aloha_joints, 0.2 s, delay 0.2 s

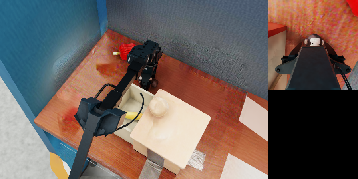R joints 10 50 -35 0 77 -95, 453 84 21, -2 3 -100, 96 28 -2, 47. Camera 4 -193 879, 40 30 -87, 59 -81 0
[0.182, 0.879, -0.607, 0.008, 1.348, -1.662, 0.83]

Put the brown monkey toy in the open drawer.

[0.192, 0.876, -0.602, 0.008, 1.344, -1.663, 0.40]
